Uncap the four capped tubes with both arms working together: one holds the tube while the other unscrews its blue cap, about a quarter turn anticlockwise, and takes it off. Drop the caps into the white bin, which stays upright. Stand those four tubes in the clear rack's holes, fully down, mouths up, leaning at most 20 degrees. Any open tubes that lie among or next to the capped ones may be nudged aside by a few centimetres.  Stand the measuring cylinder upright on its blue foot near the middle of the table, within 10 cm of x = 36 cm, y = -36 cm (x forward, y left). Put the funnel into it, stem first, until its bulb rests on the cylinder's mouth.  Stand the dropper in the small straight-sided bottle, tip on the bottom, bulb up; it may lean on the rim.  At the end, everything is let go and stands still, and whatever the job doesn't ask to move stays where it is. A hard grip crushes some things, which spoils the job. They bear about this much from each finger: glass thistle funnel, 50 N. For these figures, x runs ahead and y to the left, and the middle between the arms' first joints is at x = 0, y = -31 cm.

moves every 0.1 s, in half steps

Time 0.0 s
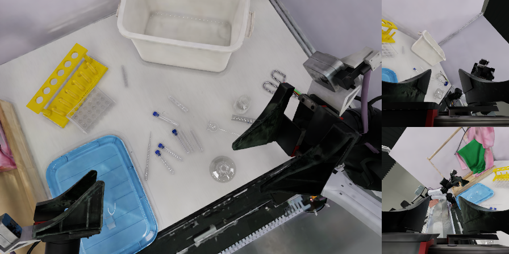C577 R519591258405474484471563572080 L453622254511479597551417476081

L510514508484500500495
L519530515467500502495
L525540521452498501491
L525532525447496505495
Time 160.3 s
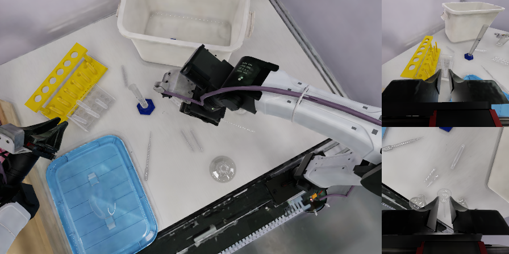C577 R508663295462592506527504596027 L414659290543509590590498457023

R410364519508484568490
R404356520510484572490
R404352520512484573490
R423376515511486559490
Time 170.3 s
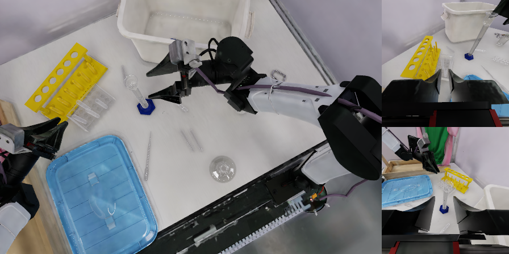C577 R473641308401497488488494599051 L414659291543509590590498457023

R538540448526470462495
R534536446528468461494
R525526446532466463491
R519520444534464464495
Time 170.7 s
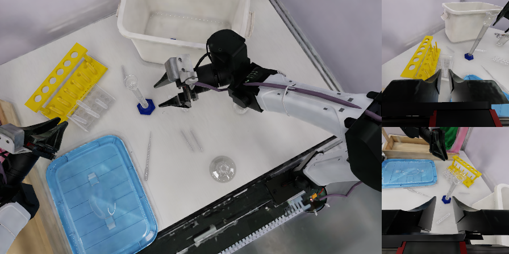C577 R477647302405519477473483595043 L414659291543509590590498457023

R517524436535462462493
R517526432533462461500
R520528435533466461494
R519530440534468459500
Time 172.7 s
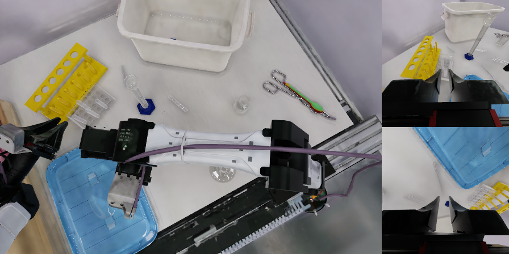C577 R464668268481597486403484520025 L414659291543509590590498457023

R520524484525482463500
R526524494519488469500
R534522500514494475500
R525520500511494481500
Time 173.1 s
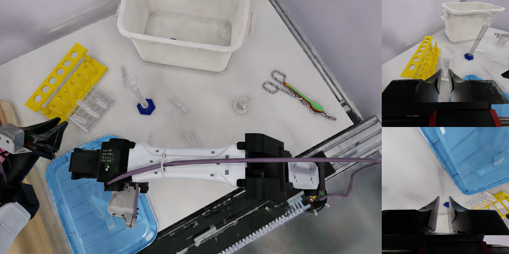C577 R464672265491599494401492512025 L414659291543509590590498457023

R519522499507496483500
R516522493504494484500
R514518492503494486500
R512516491502494488500
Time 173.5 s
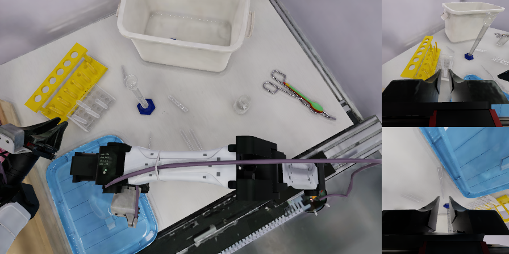C577 R464677266495600498401496510025 L414659291543509590590498457023

R514514492504496489500
R514512492504496489500
R513508493501498489500
R513506493500498491500
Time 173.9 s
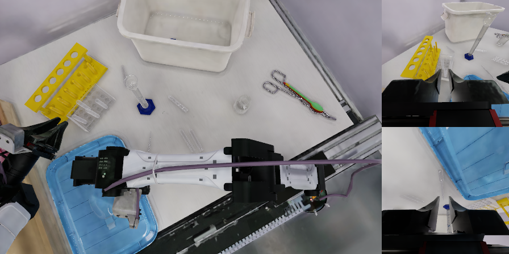C577 R464679265497600500400497508025 L414659291543509590590498457023

R512502495500498491500
R512498495499498493500
R512498495499498493500
R512498495499500493500
R512500495499500493500
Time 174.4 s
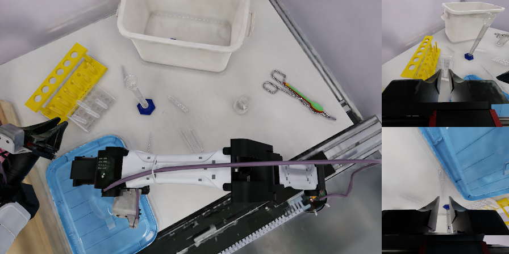C577 R464678265498600500400498508025 L414659291543509590590498457023

R514500496499500493500
R513502498499500493500
R508500498
hold
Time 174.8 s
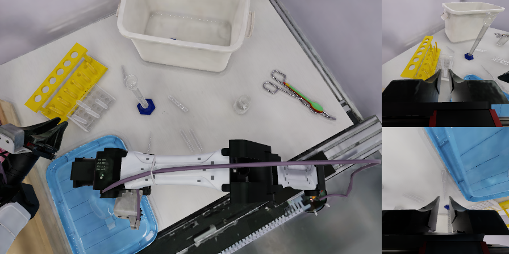C577 R465679265501600500400501507025 L414659291543509590590498457023

hold
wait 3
R499518502
R501530503
R500538504
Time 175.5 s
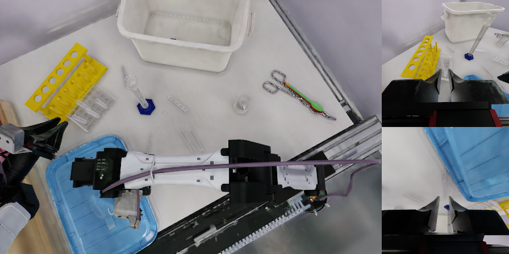C577 R465679265501600500400501507025 L414659291543509590590498457023

R504544505
R503542504
R502540505
R502534505
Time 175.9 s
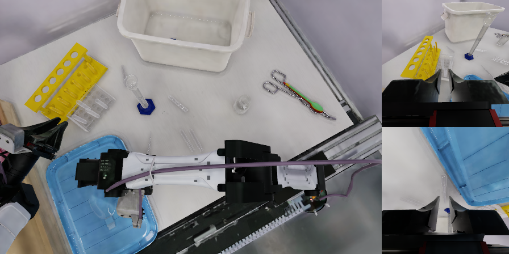C577 R466683265501600500400501507025 L414659291543509590590498457023

R502532505
R503534504
R504536505
R507538504
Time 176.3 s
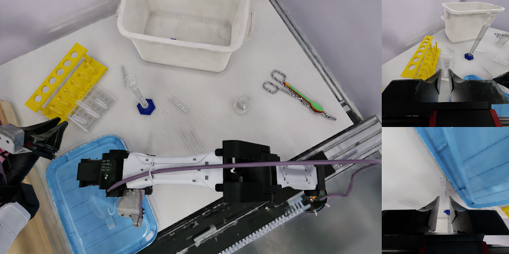C577 R465686265500600500400500507025 L414659291543509590590498457023

R507532504
R507526504
R506520506
R506518506
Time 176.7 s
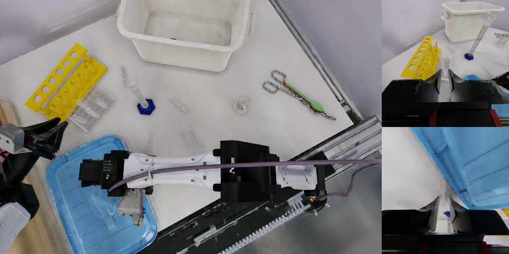C577 R465688265500600500400500507025 L414659291543509590590498457023

R507516504
R504510502
R502506501
R504506502
R504506500
R504506500
R504506500
R504506500
R504506500
R504506500
R504506500
R504506500
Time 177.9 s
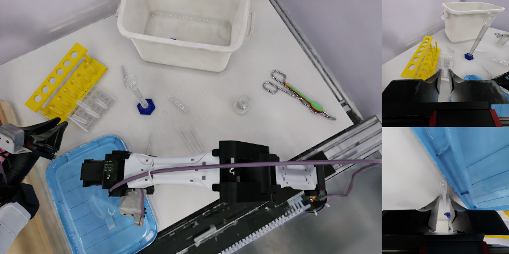C577 R466688265501600500400501507025 L414659291543509590590498457023

R504506500498498499474
R504506500498498499474
R509506500499498497484
R517506498499500493495
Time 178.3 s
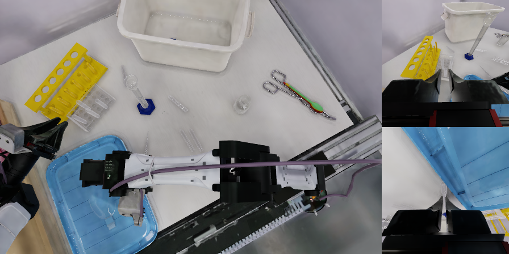C577 R464688265498600500400498506005 L414659291543509590590498457023

R516506500499500493495
R517506498499500493495
R517476498499500493495
R517446498499500493495
R521416503497504496495
R519386506494508503495
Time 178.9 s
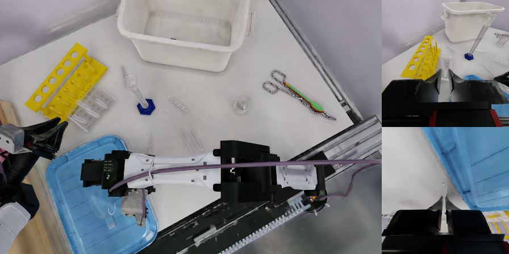C577 R468687265504600500400504506005 L414659291543509590590498457023

R520380518488520521495
R528376532483532534495
R538382544479542546495
R534396546477546549495
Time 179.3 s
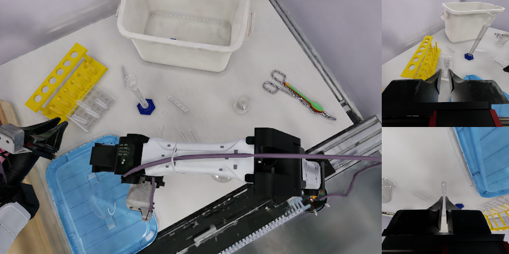C577 R477676269497600493402498518005 L414659291543509590590498457023

R522414539475548553495
R515426536475546553495
R511428534475546553495
R510422535476546555495
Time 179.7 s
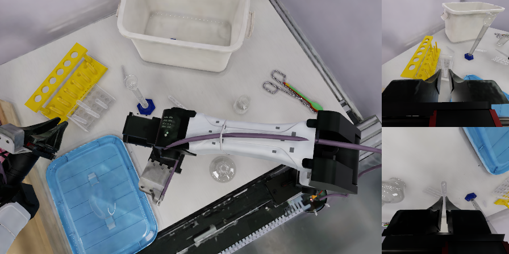C577 R487671275480597485409488540005 L414659291543509590590498457023

R509418537478546556495
R511418538478546556495
R511418538476544555495
R512418541477544554495
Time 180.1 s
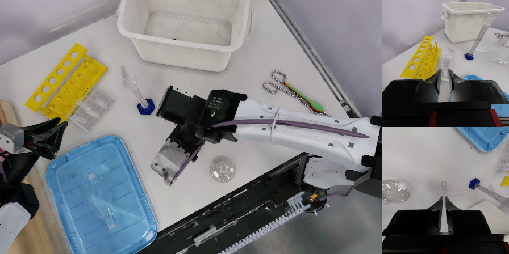C577 R495665281459590482424477560005 L414659291543509590590498457023

R512418541477544554495
R514418540477544554495
R517418539477542554495
R518416542479542555495
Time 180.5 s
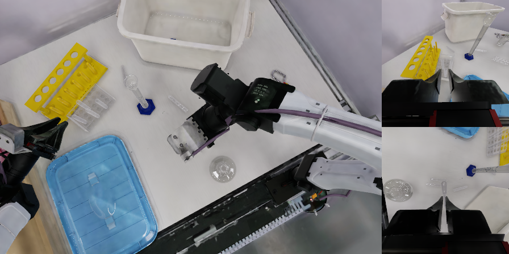C577 R503660287441579485444474579005 L414659291543509590590498457023

R518416542480540553495
R518414542480540553495
R520414543480538553495
R522414542480538553495
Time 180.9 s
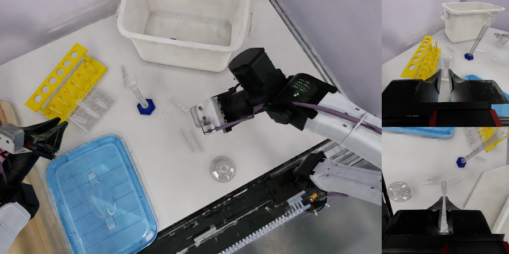C577 R510655293426566492468475591005 L414659291543509590590498457023

R525416541481538551495
R527414542483538552495
R529414543483536552495
R530412544484536550495
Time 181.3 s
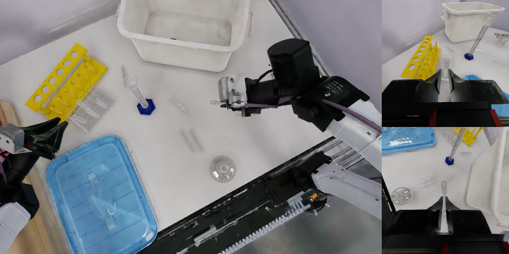C577 R518649300415552504494482598005 L414659291543509590590498457023

R530412544484536550495
R533412543486534550495
R536416543486534550495
R535418540488532546495
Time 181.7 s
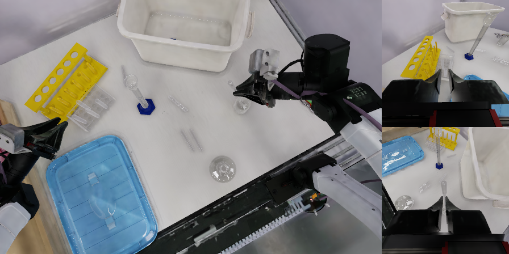C577 R526644306409537519519495598005 L414659291543509590590498457023

R523426529493522537495
R514446519500514530495
R508462514503508524495
R509476512505506521495
